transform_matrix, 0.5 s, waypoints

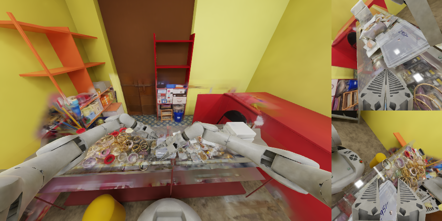R 430 80 60, -2 71 -71, 59 58 56, 68. L 593 99 32, 15 -62 -77, -82 36 -45, 0. Base. Camera 50 26 671, 84 0 -54, -1 -100 0
right matrix: -0.804 0.595 -0.022 0.430 0.407 0.576 0.708 0.080 0.434 0.560 -0.706 0.060; gripper: 0.068
left matrix: -0.559 -0.815 0.152 0.593 -0.694 0.359 -0.624 0.099 0.454 -0.455 -0.766 0.032; gripper: 0.000
base: 0.000 0.000 0.000

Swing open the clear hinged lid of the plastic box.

right matrix: -0.814 0.580 -0.038 0.428 0.390 0.592 0.705 0.080 0.432 0.559 -0.708 0.059
left matrix: -0.544 -0.821 0.172 0.595 -0.707 0.339 -0.620 0.106 0.451 -0.459 -0.765 0.037
base: 0.000 0.002 -0.016
